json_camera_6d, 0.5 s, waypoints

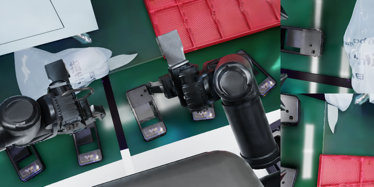R 76 -40 818, -17 -13 98, 92 -37 11, 96. L -158 82 804, 0 28 96, 93 -36 11, 92. Camera 907, 0 -28 -96
{"right": {"position": [0.076, -0.040, 0.818], "rotation": [-0.346, -0.920, -0.187, 0.922, -0.370, 0.113], "gripper": 0.096}, "left": {"position": [-0.158, 0.082, 0.804], "rotation": [-0.379, -0.889, 0.258, 0.925, -0.364, 0.107], "gripper": 0.092}}

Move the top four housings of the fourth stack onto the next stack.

{"right": {"position": [0.026, 0.031, 0.826], "rotation": [-0.376, -0.891, 0.253, 0.927, -0.361, 0.106], "gripper": 0.095}, "left": {"position": [-0.158, 0.083, 0.803], "rotation": [-0.375, -0.890, 0.259, 0.927, -0.359, 0.107], "gripper": 0.092}}
